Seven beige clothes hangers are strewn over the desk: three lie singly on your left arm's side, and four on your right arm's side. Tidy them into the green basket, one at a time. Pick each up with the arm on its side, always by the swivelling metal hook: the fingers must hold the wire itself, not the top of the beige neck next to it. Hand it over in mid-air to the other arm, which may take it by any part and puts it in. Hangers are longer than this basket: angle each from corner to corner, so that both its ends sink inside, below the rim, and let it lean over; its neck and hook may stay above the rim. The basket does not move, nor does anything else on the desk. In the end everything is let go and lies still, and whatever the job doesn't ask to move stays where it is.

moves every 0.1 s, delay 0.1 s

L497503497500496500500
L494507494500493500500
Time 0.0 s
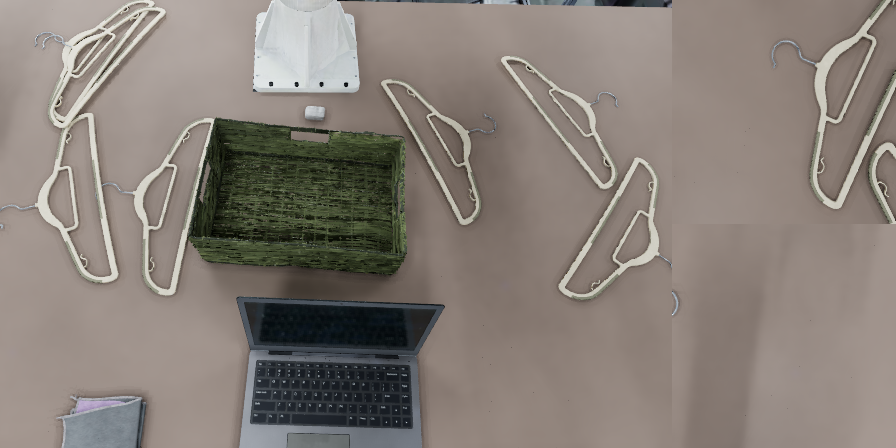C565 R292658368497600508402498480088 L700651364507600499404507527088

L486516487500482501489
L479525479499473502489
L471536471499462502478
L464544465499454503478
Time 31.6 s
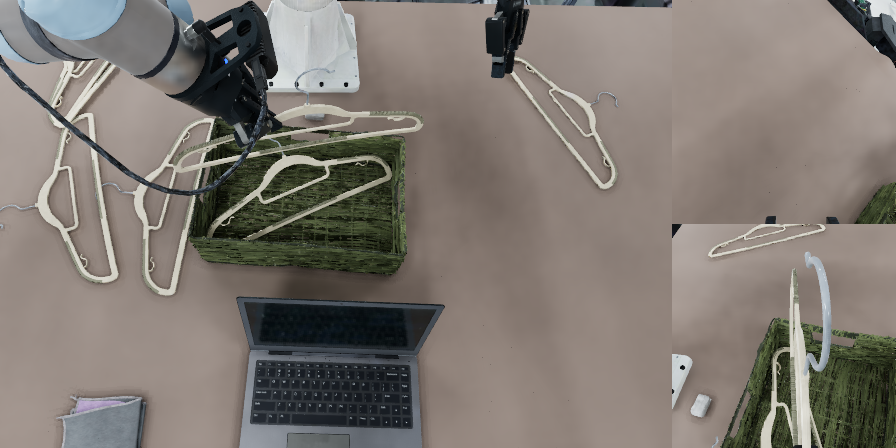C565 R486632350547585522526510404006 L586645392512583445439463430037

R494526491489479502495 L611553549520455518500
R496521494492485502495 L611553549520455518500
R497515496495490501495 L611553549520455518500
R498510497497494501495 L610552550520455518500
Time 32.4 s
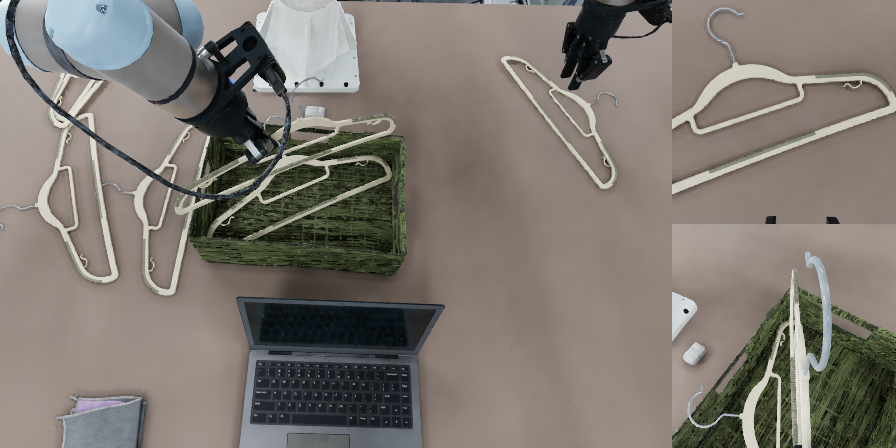C565 R484640347540589522547500412006 L637671413509599486514485402037

R500502499 L560526527511476510500
L546520521508482507500
L531512514505488504500
L519507508503493502500
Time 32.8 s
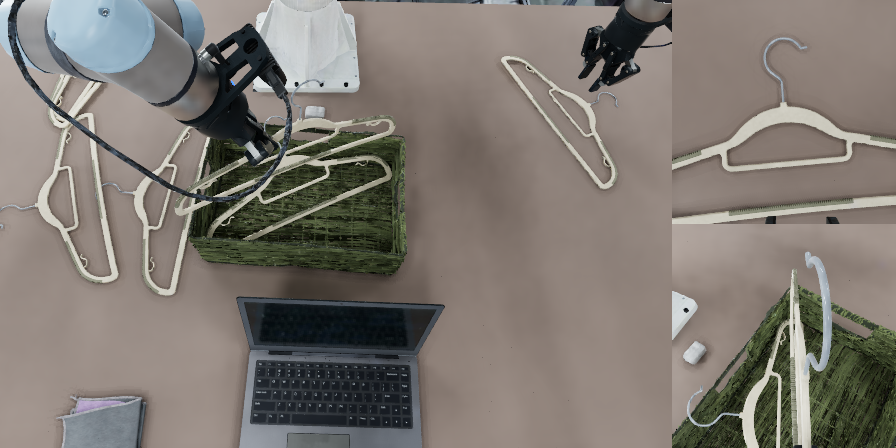C565 R484640347540589522547501412006 L652679420501600498535497406037

L511504504502496501500
L507502502
L505501501
L503500500
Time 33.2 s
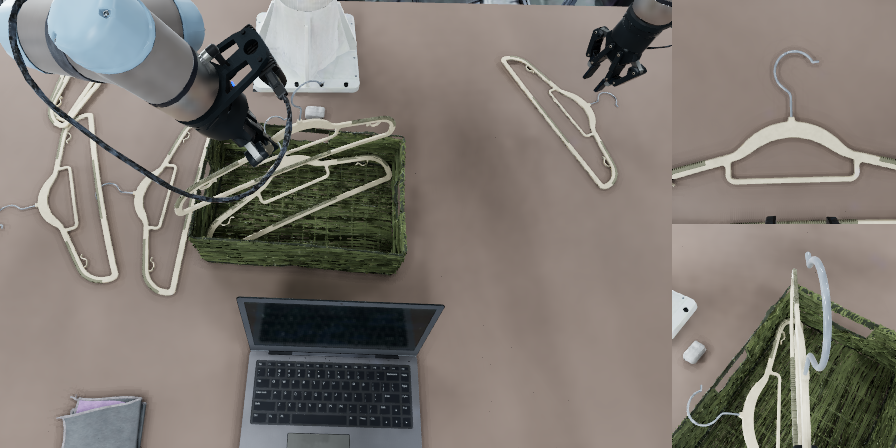C565 R484640347540589522547501412006 L655680421500600500539500408037

hold
hold
hold
hold
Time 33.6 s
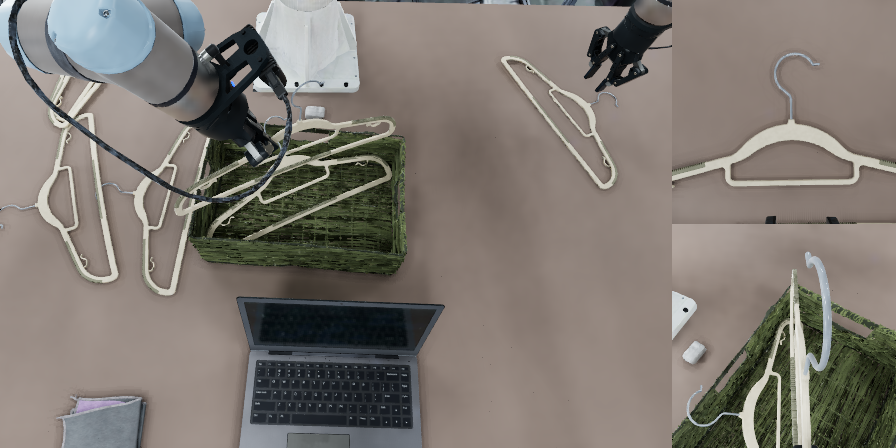C565 R484640347540589522547501412006 L656680421500600500540500408037

hold
R501507501 L502503502
R502515501499501500495 L505506503
R504526502 L513514508500500500494
R506537503499502500495 L520522511500500500494
R509541504 L529530516500500500484
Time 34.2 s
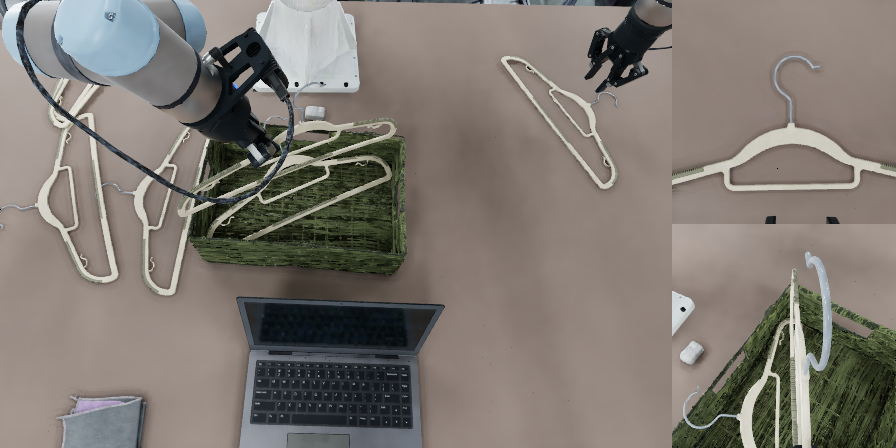C565 R485643347540589521547500412006 L657681422500600500540500408037

R511543506 L535536519500499500484
R508541504501501499495 L537540519500499500489
R504539503502501498495 L536542519500499500490
R499538503498501495495 L533541517
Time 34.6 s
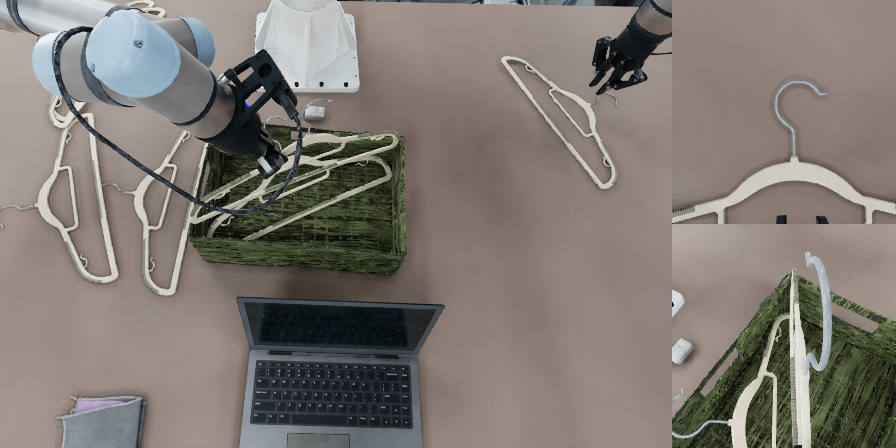C565 R487652348541589520546499411006 L665689426500600500540500409022

R495537504494500492495 L529540515
R491539507487500488495 L523535512
R488541511481499485495 L517531510
R487543513477499482495 L512523507
